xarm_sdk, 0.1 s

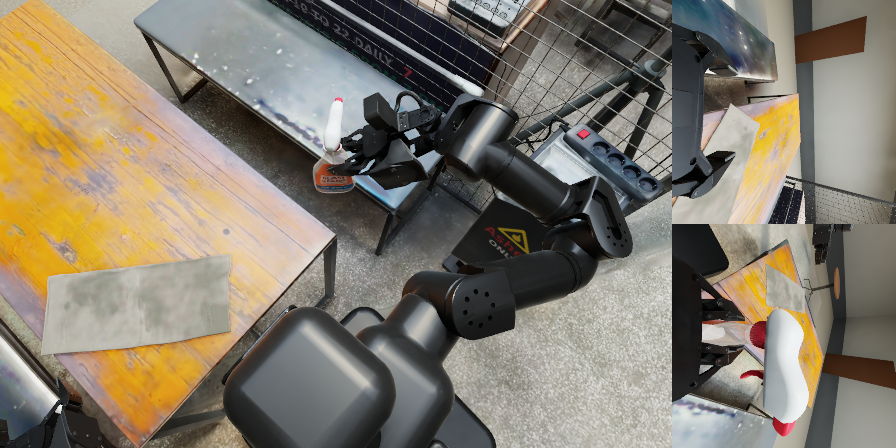R 331 -360 193, 65 57 -50, 66 -75 1, 35. L 462 332 148, 94 -24 -25, -25 -97 0, 105. Camera 47 -25 954, 23 -28 -93, -77 -64 0
right.set_servo_cartesian([331.3, -360.4, 192.8, 178.9, -59.9, 42.4])
right.set_gripper_position(286)
left.set_servo_cartesian([461.6, 331.7, 148.1, -179.2, -75.2, -15.5])
left.set_gripper_position(850)

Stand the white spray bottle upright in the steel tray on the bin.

right.set_servo_cartesian([326.3, -375.6, 191.9, 179.6, -59.6, 39.3])
right.set_gripper_position(0)
